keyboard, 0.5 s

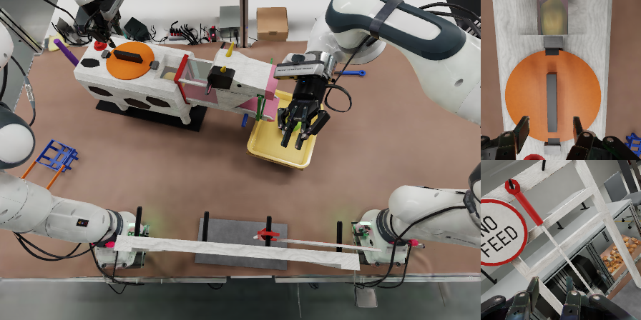R 117 544 247, -33 25 -91, -75 51 42, 31. L -434 606 666, 0 100 0, -25 0 -97, 51. Camera 1040, -2 94 35, 100 2 0

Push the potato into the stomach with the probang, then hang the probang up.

R> d30 f23 w50 k6 e9 l9 x1 L> x1
